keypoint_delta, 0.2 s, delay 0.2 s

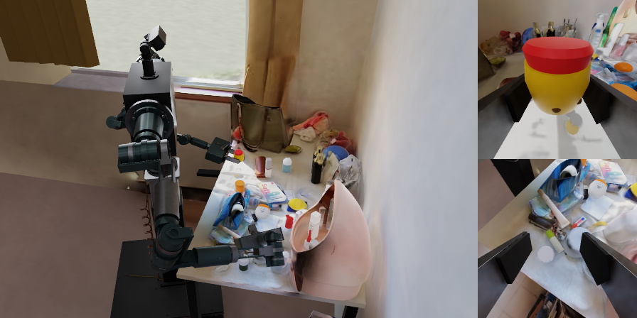R 41 1020 956, -22 74 64, 94 0 33, 57. L -2 1064 1565, 93 26 -25, -26 1 -97, 51. Camera 1162, 0 56 83, 100 0 0

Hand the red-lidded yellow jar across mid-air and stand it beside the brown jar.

R487535453506504497498506492 L483546538523503553491504548
